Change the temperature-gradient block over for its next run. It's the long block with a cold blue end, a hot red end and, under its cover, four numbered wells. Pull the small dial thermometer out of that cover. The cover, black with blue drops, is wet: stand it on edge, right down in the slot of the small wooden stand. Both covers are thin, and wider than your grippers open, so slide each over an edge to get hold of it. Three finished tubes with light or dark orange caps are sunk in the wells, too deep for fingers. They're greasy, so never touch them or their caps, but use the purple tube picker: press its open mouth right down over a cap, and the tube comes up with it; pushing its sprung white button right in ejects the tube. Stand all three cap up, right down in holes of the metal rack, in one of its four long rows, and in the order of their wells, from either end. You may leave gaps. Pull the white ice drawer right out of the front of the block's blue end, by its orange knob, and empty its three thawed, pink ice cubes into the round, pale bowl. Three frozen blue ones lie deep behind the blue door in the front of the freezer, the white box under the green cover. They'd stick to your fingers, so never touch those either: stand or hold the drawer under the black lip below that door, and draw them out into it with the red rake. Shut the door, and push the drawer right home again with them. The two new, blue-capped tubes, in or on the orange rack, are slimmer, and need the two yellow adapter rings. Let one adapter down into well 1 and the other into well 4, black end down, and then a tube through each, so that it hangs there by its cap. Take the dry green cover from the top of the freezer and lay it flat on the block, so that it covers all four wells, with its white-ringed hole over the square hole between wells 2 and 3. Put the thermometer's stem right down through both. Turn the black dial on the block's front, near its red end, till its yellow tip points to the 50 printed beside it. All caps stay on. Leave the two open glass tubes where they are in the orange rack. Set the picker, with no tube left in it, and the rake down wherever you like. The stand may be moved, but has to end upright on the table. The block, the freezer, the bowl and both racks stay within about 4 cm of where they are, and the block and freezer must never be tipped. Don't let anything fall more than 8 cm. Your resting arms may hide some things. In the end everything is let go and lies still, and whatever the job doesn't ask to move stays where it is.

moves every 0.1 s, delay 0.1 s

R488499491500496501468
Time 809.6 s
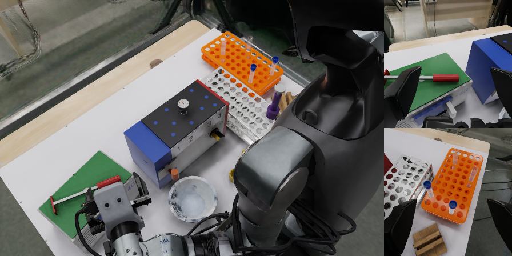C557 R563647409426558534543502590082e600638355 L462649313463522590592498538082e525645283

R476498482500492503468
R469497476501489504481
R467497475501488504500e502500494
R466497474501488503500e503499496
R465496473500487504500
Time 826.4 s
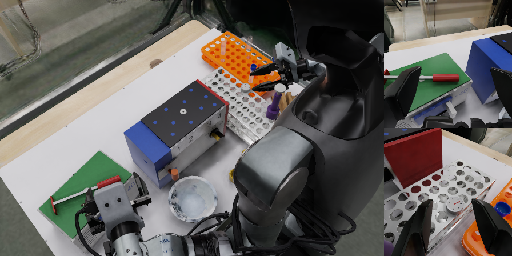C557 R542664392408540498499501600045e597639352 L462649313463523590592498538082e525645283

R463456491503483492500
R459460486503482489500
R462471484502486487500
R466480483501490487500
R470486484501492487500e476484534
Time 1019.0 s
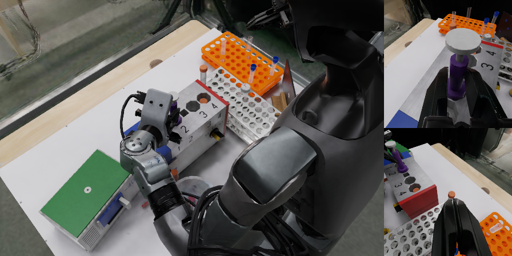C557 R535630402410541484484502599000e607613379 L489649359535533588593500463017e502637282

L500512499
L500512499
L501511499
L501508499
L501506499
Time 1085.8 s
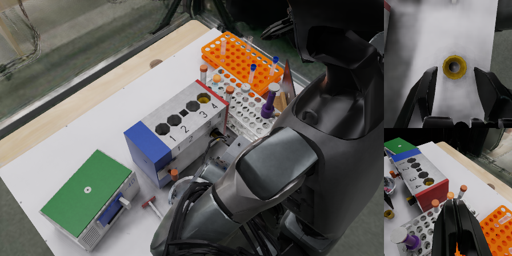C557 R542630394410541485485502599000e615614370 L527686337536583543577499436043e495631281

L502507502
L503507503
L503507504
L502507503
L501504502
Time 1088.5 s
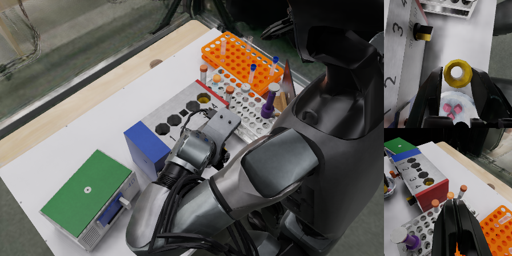C557 R542630394410541485485502599000e615614370 L515662340537583543578498437030e487619282

L462451514500495500500
L461465517500493501500
L462479517500492501500
L463487519500492502500
L461495519500492502500
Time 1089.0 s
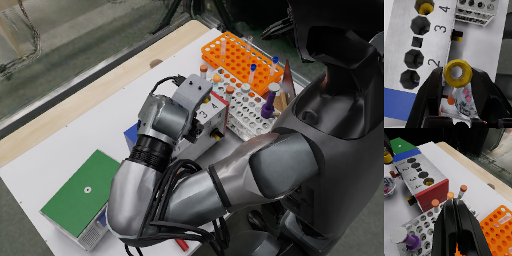C557 R542630394410541485485502599000e615614370 L500646347533583545581499442030e483609285

L464500517500493501500
L468504514500494500500
L473502512501495500500
L477500510501495501500
L484502507502497501500
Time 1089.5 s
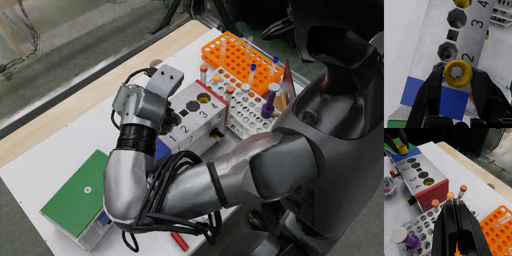C557 R542630394410541485485502599000e615614370 L487647352530584546586498448030e481609289

L490504505
L493505504
L494505504
L494504503
L494504503501498501500
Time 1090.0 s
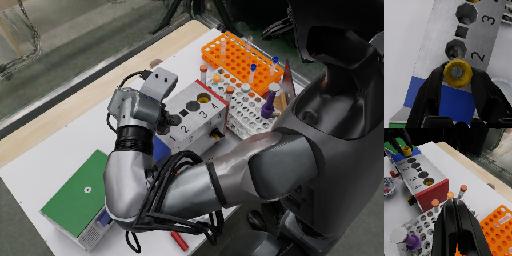C557 R542630394410541485485502599000e615614370 L485650353530583547586498449030e482610290

L494503503
L494501503
L494499503
L495497503
L495496503
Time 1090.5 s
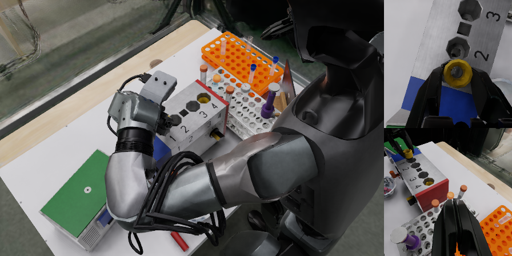C557 R542630394410541485485502599000e615614370 L485652353530584546586497450030e482611290

L495496502
L495496502
L496496503
L495496503
L495496502
L495496502
L495495502
L495496502
L495495502
L495495502
L495496502
L495496503
L495496502
L495495502
L495495502
L495496502
L495496502
L495495502
L495495502
L495496502
L495496502
L495498502
L495500502
L494502502
L494503502
L495501502
L495498503
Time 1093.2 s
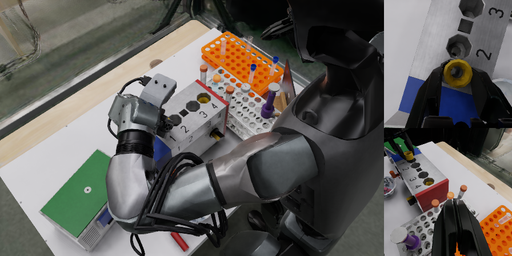C557 R542630394410541485485502599000e615614370 L485655353530584546586497450030e482612290

L495500503
L495503503
L495502503
L495502503
L495504501
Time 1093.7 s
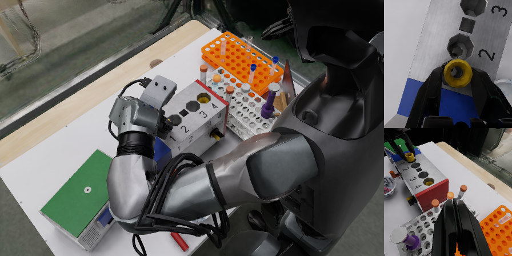C557 R542630394410541485485502599000e615614370 L484656354530583547586498449030e482613290

L495505501
L496504500
L496504500
L496504500
L496504500
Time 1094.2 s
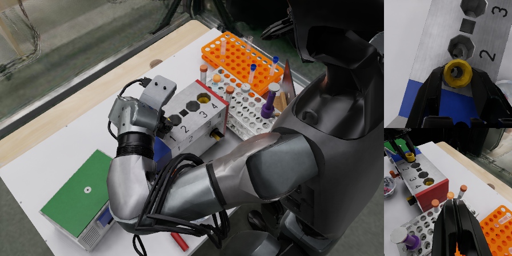C557 R542630394410541485485502599000e615614370 L484656354530583547586498449030e482613290

L496504500
L496504500
L496504500
L496504500
L496502500
L496499500
L496499500
L495499499
L495499499
L495499499
L495499499
L495499499
L495499499
L494499499
L495499499
L496498500
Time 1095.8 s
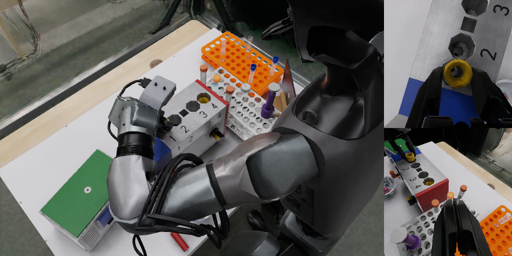C557 R542630394410541485485502599000e615614370 L484656353529583547586498450030e482613290

L497497502
L497496502
L497496502
L497496502
L497496502
L497496502
L497497502
L498497502
L499497502
L499497502
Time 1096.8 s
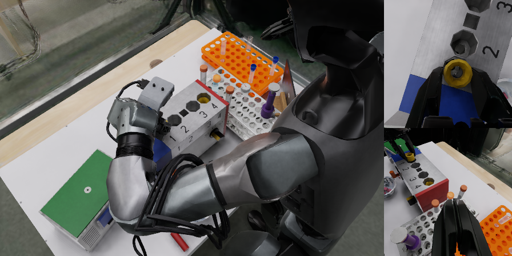C557 R542630394410541485485502599000e615614370 L483656353528584547587498451030e482613290

L500498502
L500498502
L500498502
L500498502
L500498502
L500498502
L500498501
L501498502
L501498503
L501499502
hold
L501501500
L501503500
L501504500
L501505500
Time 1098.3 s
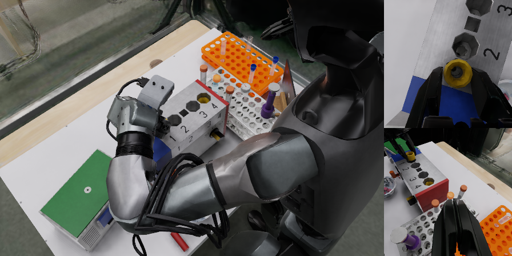C557 R542630394410541485485502599000e615614370 L483656354528583548587499451030e482613290

L501504500
L501503499
L500503499
L501503499
L501503499
L501503499
L501503499
L500502499
L500502499
hold
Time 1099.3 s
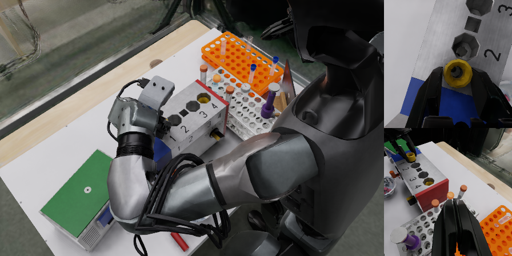C557 R542630394410541485485502599000e615614370 L483657354528583548587499451030e482614290

hold
hold
L501501499
L501502498
L501502499
L501502500
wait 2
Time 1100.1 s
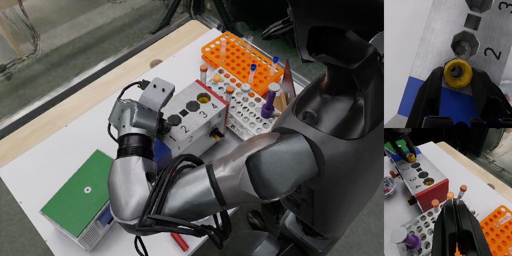C557 R542630394410541485485502599000e615614370 L483657354528583548587499451030e483614290

hold
hold
L500500500500500500514
L500500500500500500514
L500500500500500500509
hold
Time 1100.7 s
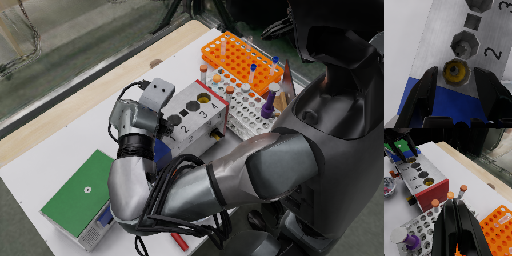C557 R542630394410541485485502599000e615614370 L483658354528583548587499451042e483614290

hold
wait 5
R504513505500503498534 L499491498
R507527511501506496534 L498481497
R509537515501508494524 L498474496
R509540516501508494505 L501476498503500497500
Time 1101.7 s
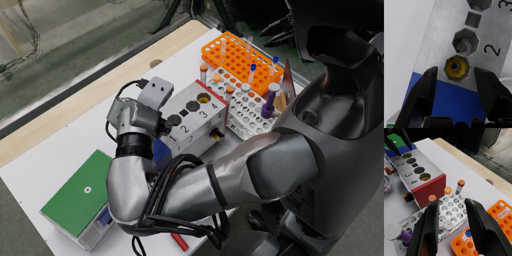C557 R544635396411544489489502599031e615615369 L482655353527584547587500451042e482612289

R510541516501508493500 L503482497504499496500
R509540515501508494500 L504484498506499495500
R510539515501508493500 L506490498509498493500
R509540515501508493500 L507496499511498491500
R509539515502507493500 L508498500513497491500
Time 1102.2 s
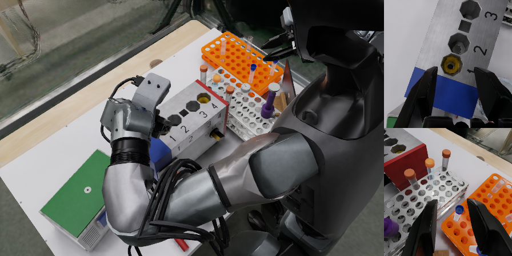C557 R547651402414552501502502600033e613620367 L483650350531579553588497453042e483610284

R506526509501504496500 L508496500516495489494
R503513503 L509496498517493487494
R500504499 L510492498517491486488
R498501499 L509490498516490486488
L511489496513488486493
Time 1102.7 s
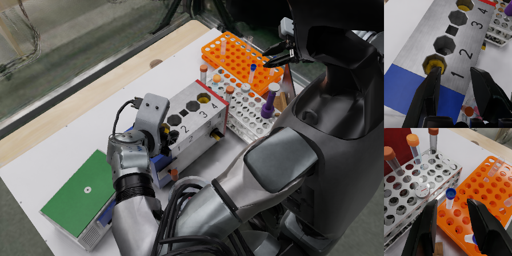C557 R549660405417556506507500600033e611623367 L488653346538561569591488461031e489613274

L513488495511487485500
R499500499 L514486495509485485500e517502479
R499500499 L513488495506484486500e518502480
L513488497504483487500
L514491497501483487500
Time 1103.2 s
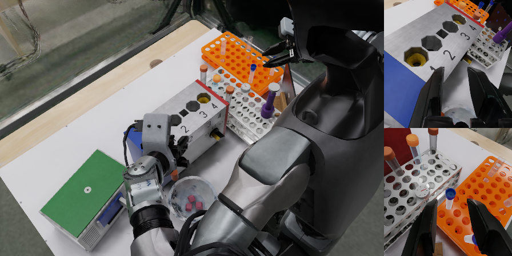C557 R549660405417556506507500600033e611623367 L493652342531545583594472480027e496614265

L516495498500482487500
L516498498499482487500
L517502500497482487500
L518504501496482487500
L521509503496482487500
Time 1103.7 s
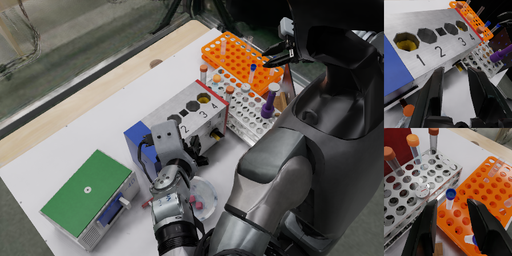C557 R549660405417556506507500600033e611623367 L499651341513542590590457507027e504616259

L524514503495482486500
L524518505495483485500
L525520507495483485500
L525523509495484486500
L524523510496487488500
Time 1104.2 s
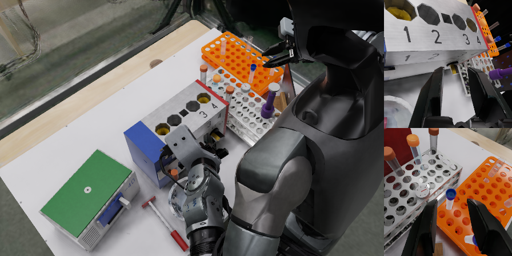C557 R549660405417556506507500600033e611623367 L506658344495546589574442534027e513626260

L519520507496491491500
L517519505496493492500
L515515504497494493500
L514513505499496494500
L512511504499497495500
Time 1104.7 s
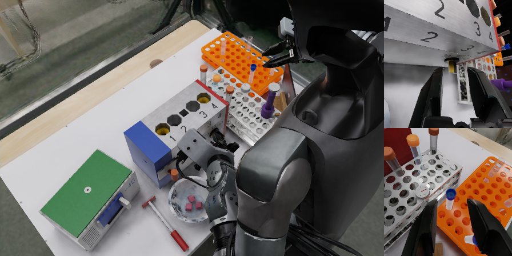C557 R549660405417556506507500600033e611623367 L511665347486550585561436547027e521634265

L512509503499498496500
L512507503499498496500
L512507503499498496500
L512507503499498495500
L511506502500499496500
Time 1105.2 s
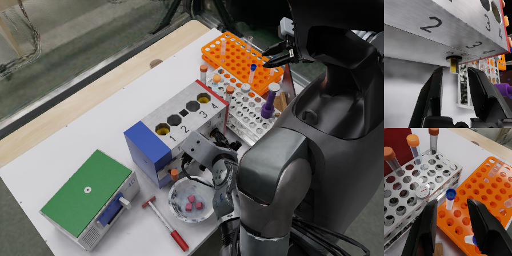C557 R549660405417556506507500600033e611623367 L512669349483552584556435552027e524637267

L509503501500500497500
L509501500
L509499500500502497500
L509499501500502497500
L509499501500502497500
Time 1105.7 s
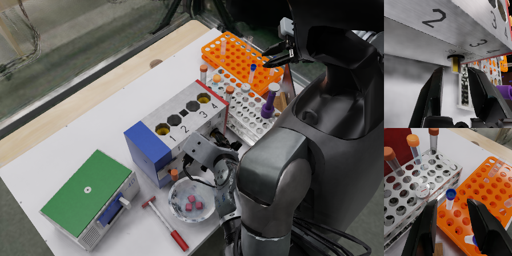C557 R549660405417556506507500600033e611623367 L512670349482552583554435553027e525638268

L510499500501501497500
L510499500501501497500
L509498500501501497500
L510499500501502497500
L510499500501502497500
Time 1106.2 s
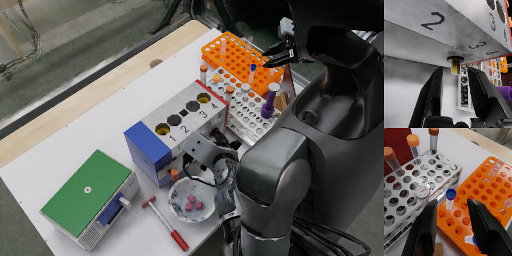C557 R549660405417556506507500600033e611623367 L512670350481552583554435553027e525638268

L510499500501502497500
L509500500500502497500
L509500499500502497500
L508500499
L507500500
L507499500
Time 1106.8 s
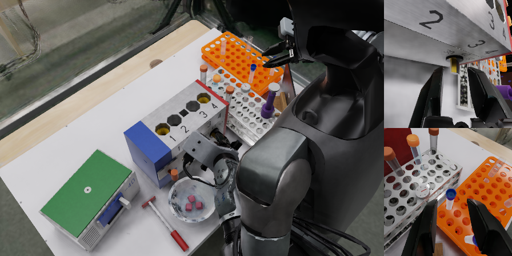C557 R549660405417556506507500600033e611623367 L513670350482552584554434552027e525638268

L507499500
L507499500
L507499500
L507499500
L506499500
L504500500
L502500500
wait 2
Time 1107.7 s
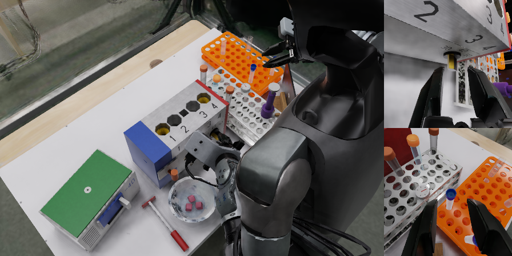C557 R549660405417556506507500600033e611623367 L514670350484552584554433551027e525638268

L501502502
L501504504
L500505505
L499506505
L499506505
L500506505
L499506505
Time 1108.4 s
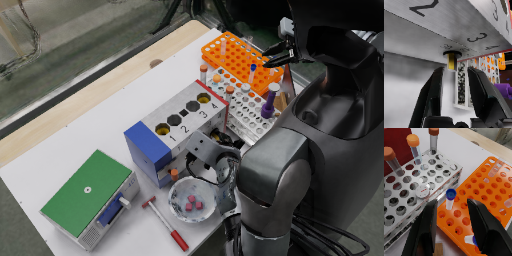C557 R549660405417556506507500600033e611623367 L515672352485552584552432552027e526639270

L499506506
L499506505
L499506505
L498506505
L498505506
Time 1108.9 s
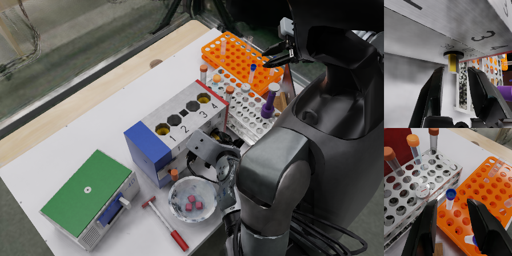C557 R549660405417556506507500600033e611623367 L515674354485553584552432552027e526640272

L500503506498500503500
L502501506497501503500
L502501504497501503500
L503499504494502505500
L503497505490503507500
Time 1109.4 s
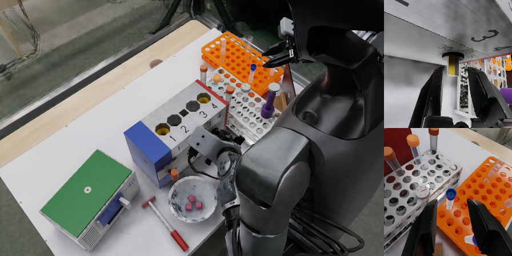C557 R549660405417556506507500600033e611623367 L516675356485555582554435554027e526642275

L503495505491503507500
L504496504490503507500
L506495506490503507500
L506495506491504506500
L500500500500500500500
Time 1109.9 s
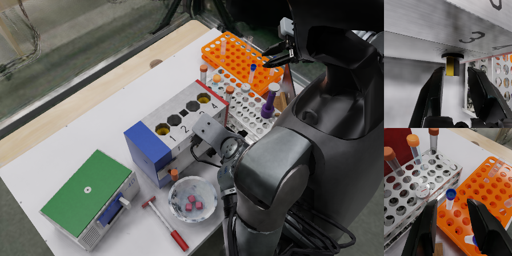C557 R549660405417556506507500600033e611623367 L516675357480567571562453562027e524644280

L500500500500500500500
L499499502
L498499503
L499499502
hold
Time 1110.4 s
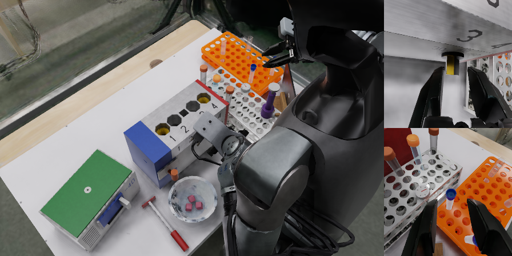C557 R549660405417556506507500600033e611623367 L516675356480568570562454563027e524644281

hold
L499499502
L499498503500501500500
L499497505499503500500
L500496505498503500500
L501495506499502501500
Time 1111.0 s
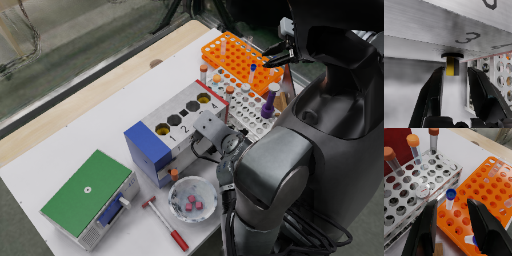C557 R549660405417556506507500600033e611623367 L516675357481570569564456563027e523645282

L502493507
L503492508501500501500
L504492508501500501500
L505493509501501502500
L507493510501501502500
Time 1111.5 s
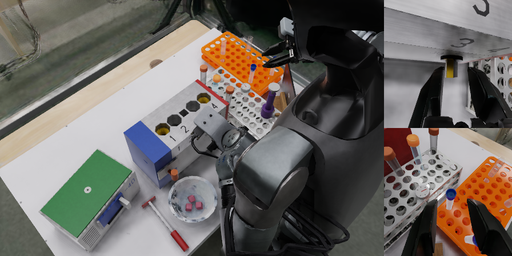C557 R549660405417556506507500600033e611623367 L516674357478572565565460565027e523645284

L508494510
L509495511502502501500
L510497510501503501500
L500500500500500500500
L500500500
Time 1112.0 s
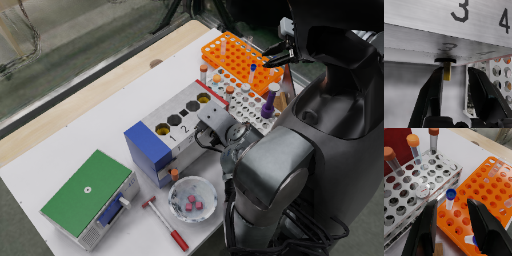C557 R549660405417556506507500600033e611623367 L517672360476572565566463566027e524646287

L497500499
L499498503
L499499501
L499499501
L501498502501501500500
L503496503502501500500
L504496504502502499500
L504497505
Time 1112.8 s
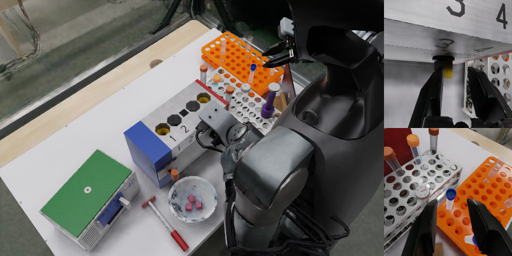C557 R549660405417556506507500600033e611623367 L518672359476572565566463566027e524646287

L505498505
L506500504
L505501503
L505502503499502500500
L504503502498502501500
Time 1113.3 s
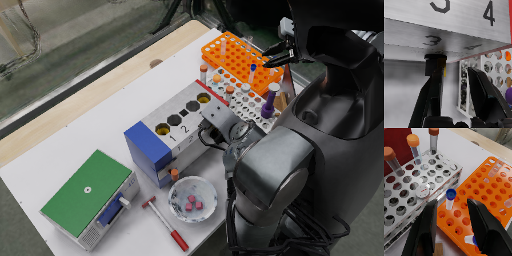C557 R549660405417556506507500600033e611623367 L520672361478572566566461564027e525646288

L504504502497501502500
L503505501497500503500
L502506501497500504500
L500505500497500503500
L499503500
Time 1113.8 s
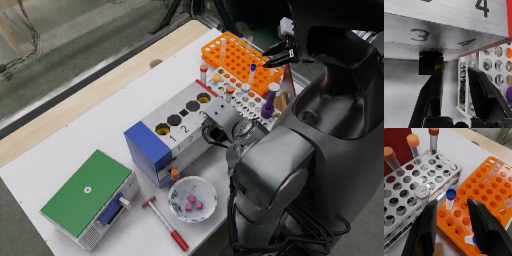C557 R549660405417556506507500600033e611623367 L521673362478573564567464564027e525647290

L499502500
L499502500
L499502500
L499502500
L499502500
L499502500
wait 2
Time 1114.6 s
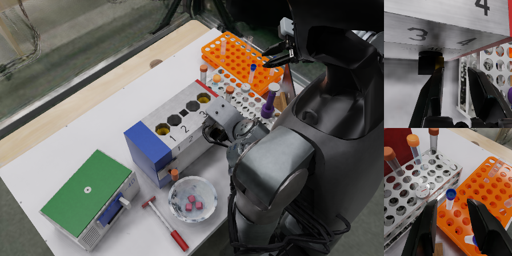C557 R549660405417556506507500600033e611623367 L521673362477574564568465565027e526647290

hold
hold
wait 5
R495508500 L500492498
R490516501 L500484496
R488520502 L503474490502501500500
